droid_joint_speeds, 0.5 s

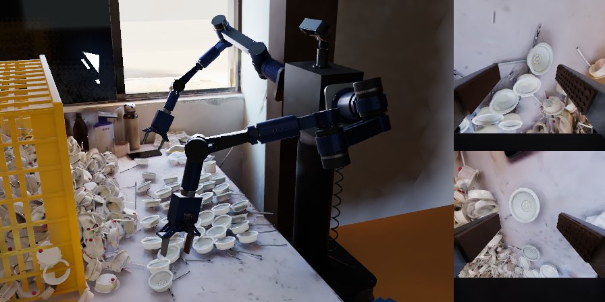R joints -31 2 -94 125 23 87, 548 -516 83, 50 21 -84, -86 10 -50, 74. L joints 7 47 -49 85 -64 50, 669 447 93, 27 9 -96, 91 32 28, 74. Camera 933 1618 845, -32 -88 -34, -94 34 0

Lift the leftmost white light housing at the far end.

[0.00, 0.00, 0.00, 0.00, 0.00, 0.00, 0.00, 0.10, 0.07, 0.16, -0.07, 0.12, 0.09, 0.19]
